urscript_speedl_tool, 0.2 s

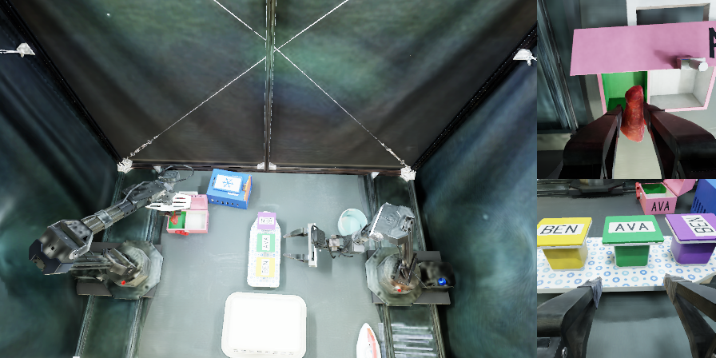R 91 1192 308, -98 20 3, 4 1 100, 58. L -314 1162 412, 1 100 2, 100 -1 -1, 18. Camera 1255, 2 90 43, 100 -2 0

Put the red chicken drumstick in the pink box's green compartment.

speedl(in_tool([0.000, 0.000, 0.000, 0.00, 0.00, 0.00]), a=5) # right
rq_move(0) # right
speedl(in_tool([0.017, -0.002, 0.025, 0.00, -0.03, -0.08]), a=5) # left
rq_move(255) # left
